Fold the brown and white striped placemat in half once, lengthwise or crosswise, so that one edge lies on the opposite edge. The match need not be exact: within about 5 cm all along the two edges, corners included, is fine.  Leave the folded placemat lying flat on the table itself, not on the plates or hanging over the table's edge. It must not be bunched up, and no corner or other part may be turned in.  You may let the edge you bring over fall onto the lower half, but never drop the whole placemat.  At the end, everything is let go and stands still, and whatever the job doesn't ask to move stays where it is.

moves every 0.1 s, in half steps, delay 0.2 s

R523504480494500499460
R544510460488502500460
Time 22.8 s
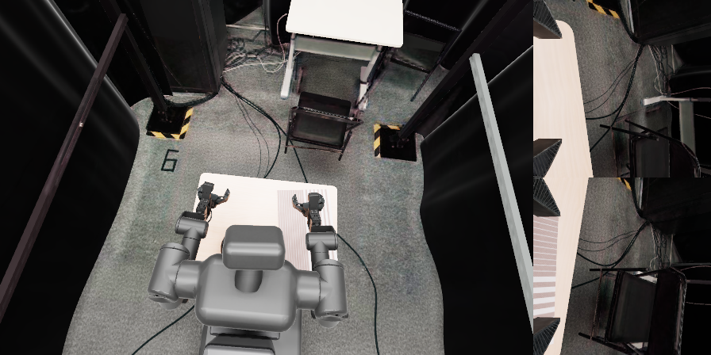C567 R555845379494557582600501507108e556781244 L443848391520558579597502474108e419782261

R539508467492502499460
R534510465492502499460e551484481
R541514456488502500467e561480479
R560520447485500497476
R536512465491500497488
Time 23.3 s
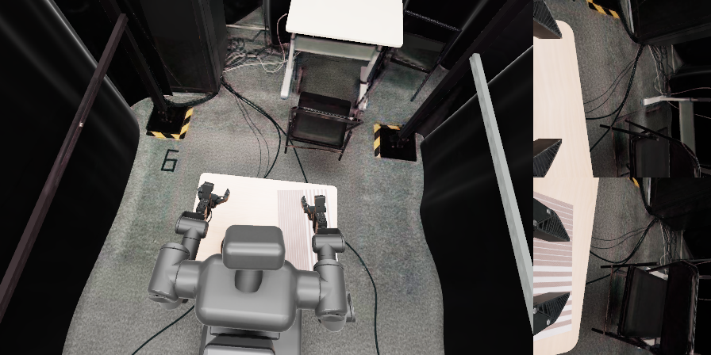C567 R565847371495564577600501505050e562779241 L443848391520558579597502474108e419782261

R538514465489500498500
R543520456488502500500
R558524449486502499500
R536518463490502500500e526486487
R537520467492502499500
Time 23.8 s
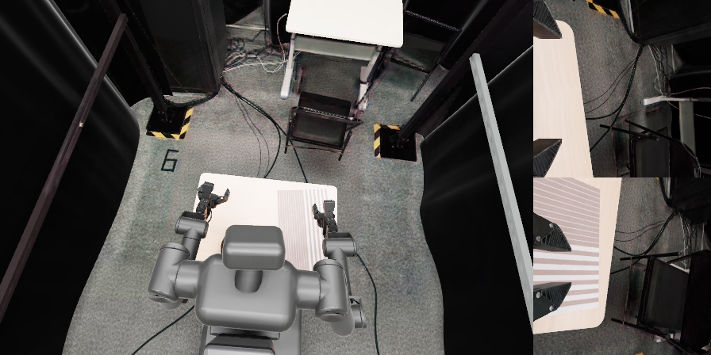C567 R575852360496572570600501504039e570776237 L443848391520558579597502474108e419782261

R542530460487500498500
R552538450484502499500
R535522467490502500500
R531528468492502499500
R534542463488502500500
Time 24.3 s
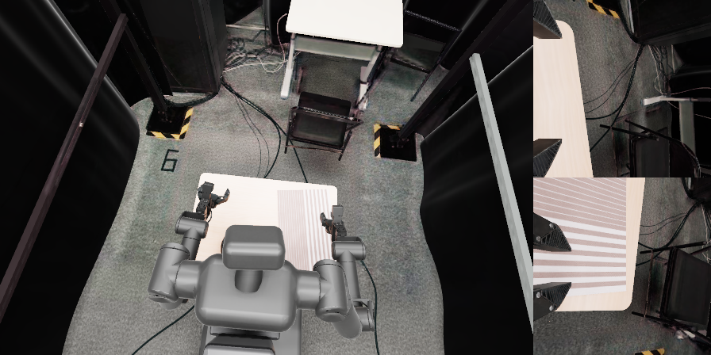C567 R585858352498578563600500503039e575773235 L443848391520558579597502474108e419782261

R543548458486502499500
R532532474490502500500
R522528484494500499500
R516530489494500499500
R514530487492500499500
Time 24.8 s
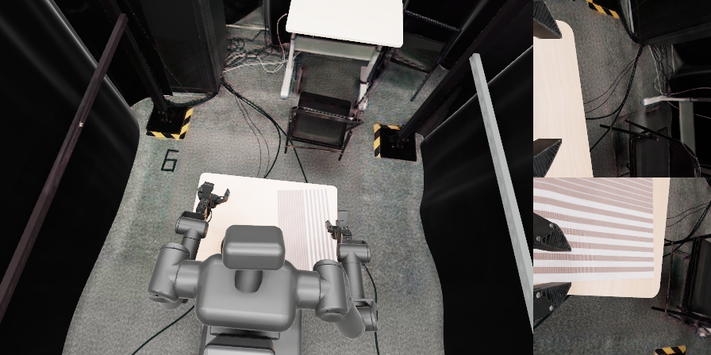C567 R592867345499583556600500501039e578772236 L443848391520558579597502474108e419782261

R511524492
R509518494496500499500
R507516495
R506512499498500500500
R506514497496500501500
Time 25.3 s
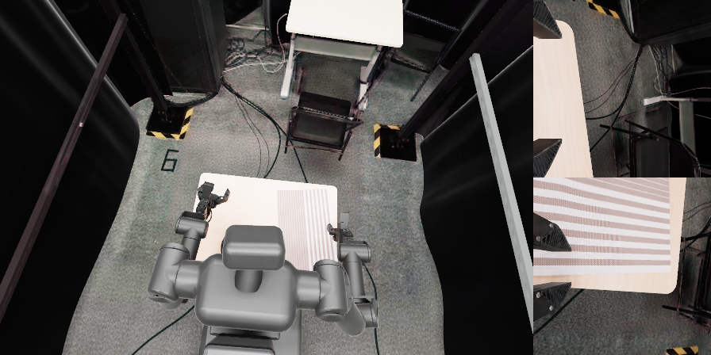C567 R595873342500585552600500501039e578773238 L443848391520558579597502474108e419782261

R506512497
R506512497
R504508497498500498500
hold
hold
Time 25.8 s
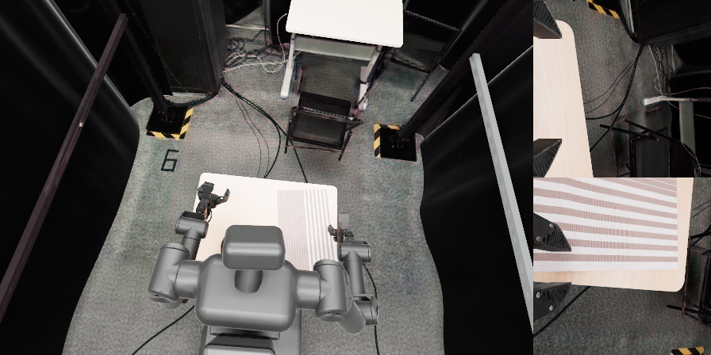C567 R596876340500587550600500501039e579773240 L443848391520558579597502474108e419782261

hold
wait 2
R500506502
R502512502
R502514500502502502500
R498514500
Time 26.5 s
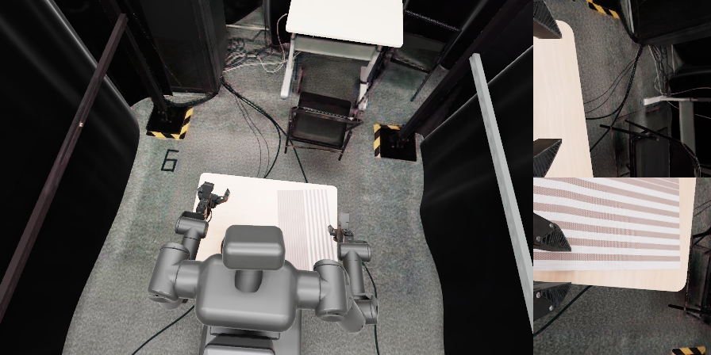C567 R597877341500587550600499501039e578773241 L443848391520558579597502474108e419782261

R498516498
R498516500
R498516500
R498516500
R498516500
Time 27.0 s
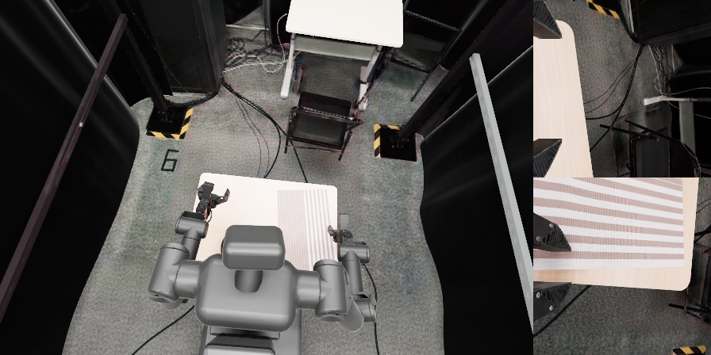C567 R597880341500586551600500500039e577774242 L443848391520558579597502474108e419782261

R498516500
R498516498
R498516498
R498516498
R500500500500500500500
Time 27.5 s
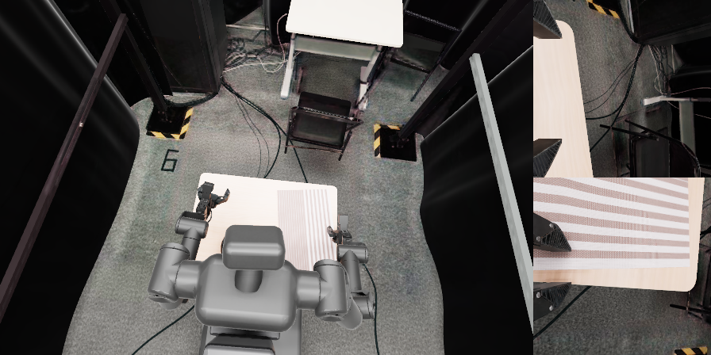C567 R597883342500586551600500500039e577775244 L443848391520558579597502474108e419782261

R500500500
hold
hold
R499502496
hold
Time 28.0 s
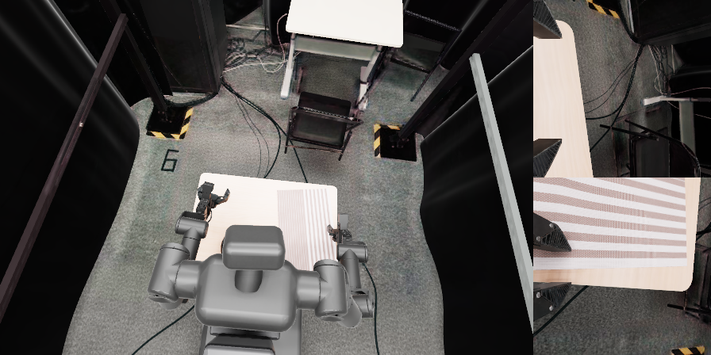C567 R597883343500586552600500500039e576775245 L443848391520558579597502474108e419782261

R500502498500500500462
R500502498500500500462
R501504494500500500471
R503504493500500500491
R501504492498500500492
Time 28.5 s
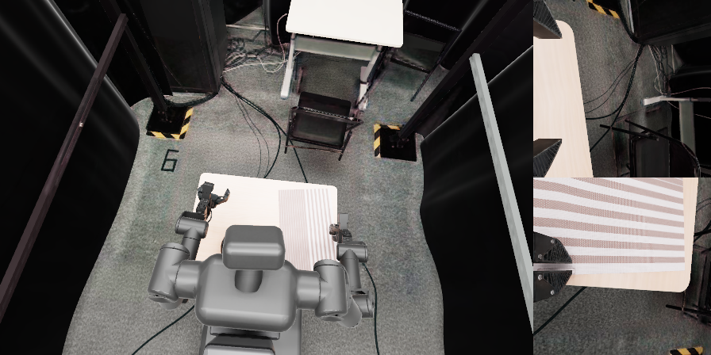C567 R597883344500585552600500500009e576775245 L443848391520558579597502474108e419782261

R501504492498500500492
R501504492498500500492
R501504494
R501504494
R501504494
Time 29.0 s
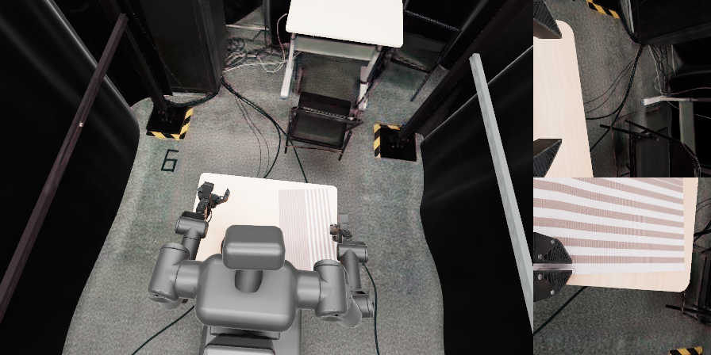C567 R597883344500585552600500501009e577775244 L443848391520558579597502474108e419782261

R501504494
R501504494
R501504494
R501504494
R501504494
R499484494
R497462492
R487430498
R480410504504500497492
R464404500503500493492
R449406499503500491492
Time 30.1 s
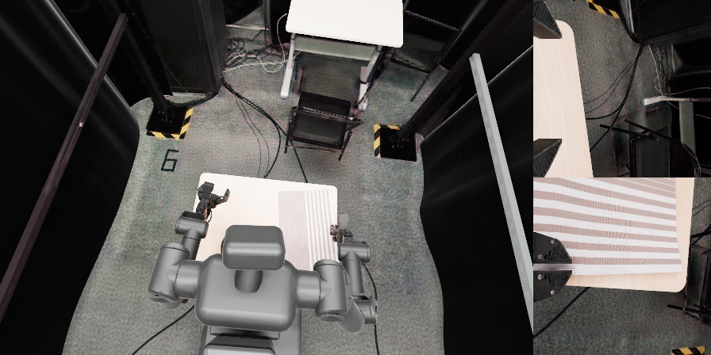C567 R595872341500586551600500500009e577773239 L443848391520558579597502474108e419782261

R427412503503498493492
R419420502503498493492
R417440503505500495492
R419458504503500495492
R425468501501498496492
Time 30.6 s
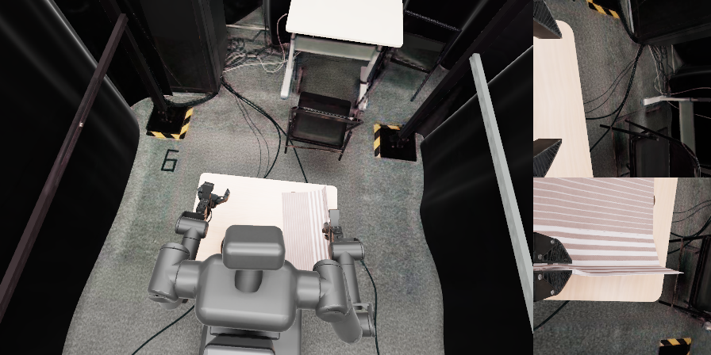C567 R580853340507586551600491500009e572773231 L443848391520558579597502474108e419782261

R424474507503498495492
R423480510
R416486507502498498492
R421496510503500495492
R419506511503500495492
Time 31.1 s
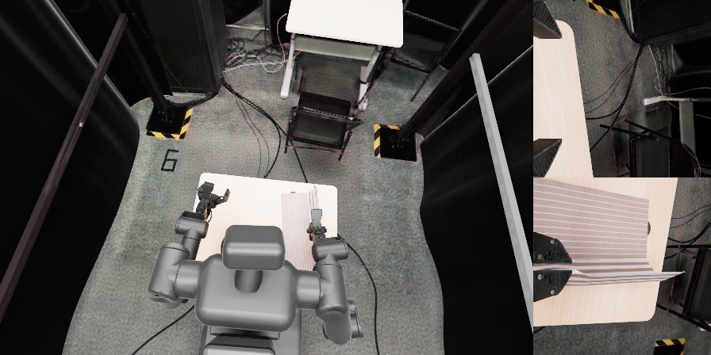C567 R562850338512585551599486500009e563776230 L443848391520558579597502474108e419782261

R420512508502498498492e480508514
R424520509503498495492e491508518
R433528510503498493492
R432530506
R437532509502500498492
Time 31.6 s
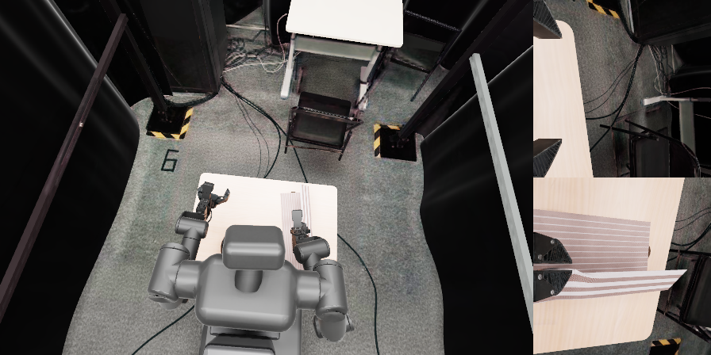C567 R545855339517584551598480500009e555779232 L443848391520558579597502474108e419782261

R443540510503500493492
R445540508e495510531
R448544507501498496492e505510538
R463546511501498494492
R461542509501498496492
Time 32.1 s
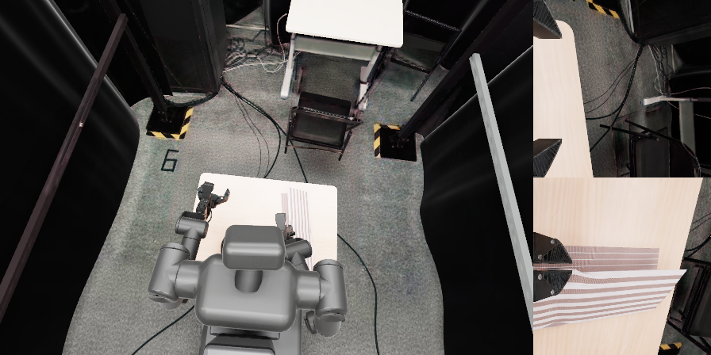C567 R532866338521583551597476500009e550781237 L443848391520558579597502474108e419782261

R475528509
R481522509e514504530
R488520510e522504533
R492518514
R492514512
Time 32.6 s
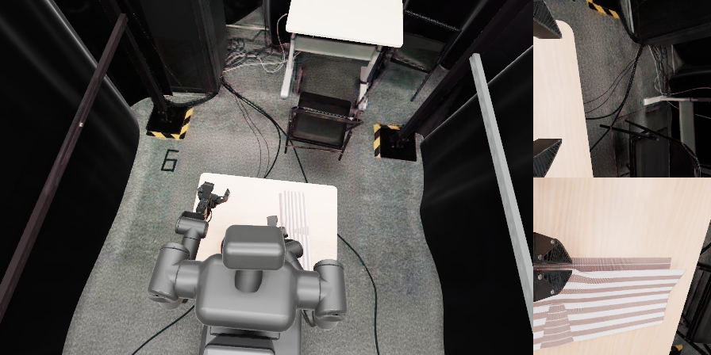C567 R526875338522583551597474500009e549782243 L443848391520558579597502474108e419782261

R492510510
R492508510e517502525
R490508510e519502529
R497508515
R494506511
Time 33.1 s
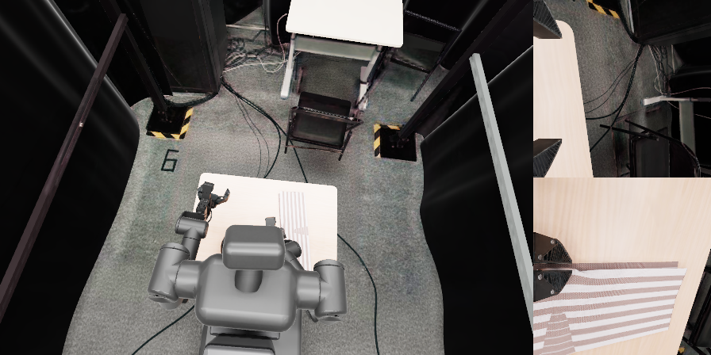C567 R524880338522583551597474501009e551782247 L443848391520558579597502474108e419782261

R494502509
R494496509e506500513
R496494511e508500513
R500494512
R500494510
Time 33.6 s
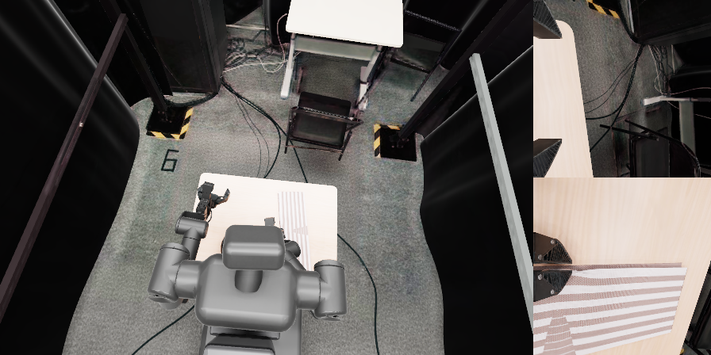C567 R524881338522583551597474501009e552783249 L443848391520558579597502474108e419782261

R500494510
R499494508
R499496506
hold
hold
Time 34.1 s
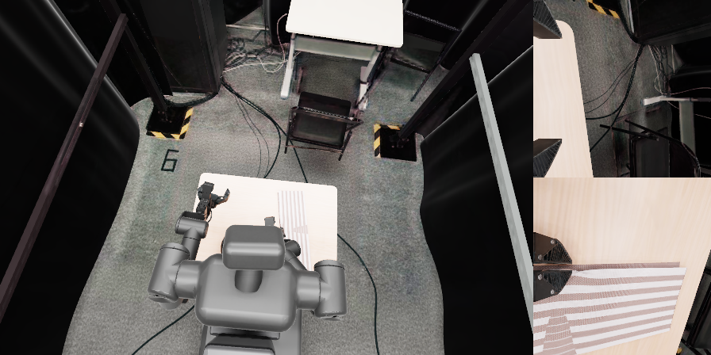C567 R524880339522583552597474501009e553783250 L443848391520558579597502474108e419782261

hold
hold
R500498498500500500526
R500496498500500500526
R497490494500500500522
R498484488500500500509
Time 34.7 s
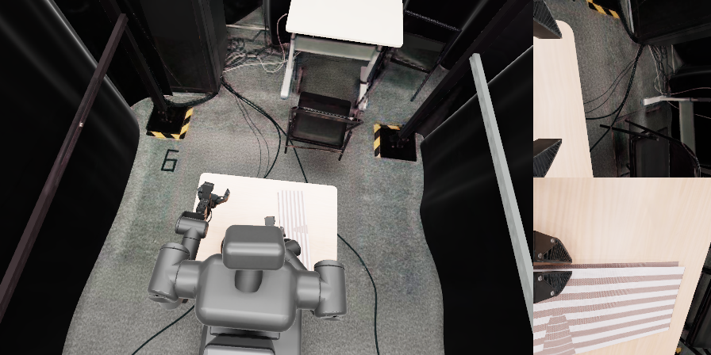C567 R524880340522582552597474500025e554782250 L443848391520558579597502474108e419782261

R495460485e530496495
R495438483e537494491
R492412489
R492400489
R494404487
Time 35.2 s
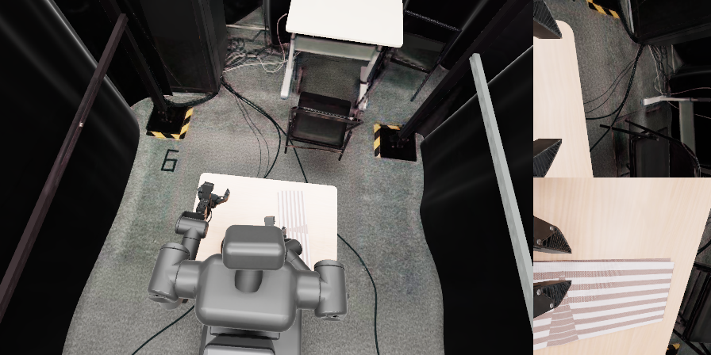C567 R523867337522582552596474500034e558781248 L443848391520558579597502474108e419782261

R496410491
R497448492
R500484498
R501502496
R501502496
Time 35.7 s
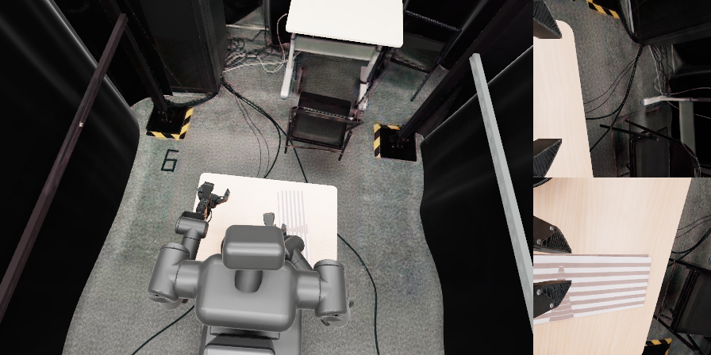C567 R522850336522582553597474500034e560781244 L443848391520558579597502474108e419782261

R501502496
R501502496
hold
hold
hold
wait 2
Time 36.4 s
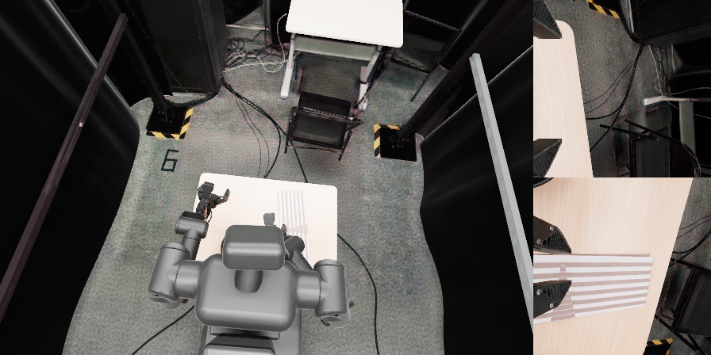C567 R522851336522582552597474500034e560780243 L443848391520558579597502474108e419782261

hold
hold
hold
hold
hold
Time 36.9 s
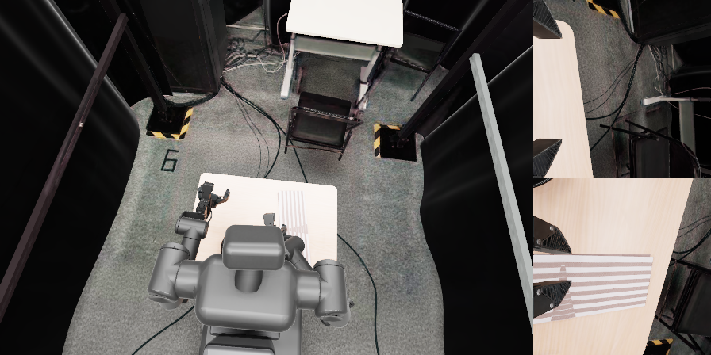C567 R522851336522582552597474500034e560780243 L443848391520558579597502474108e419782261

hold
hold
hold
hold
hold
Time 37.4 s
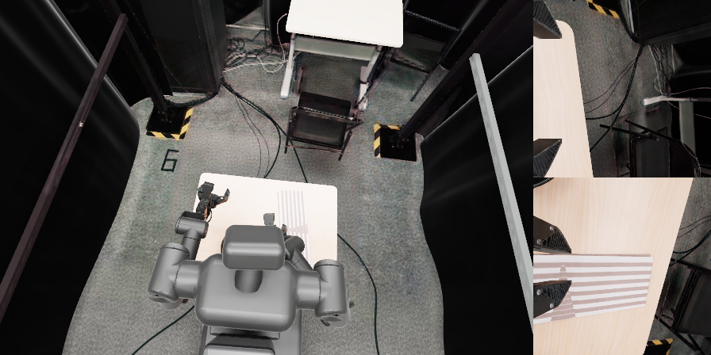C567 R522851336522582552597474500034e560780243 L443848391520558579597502474108e419782261

done
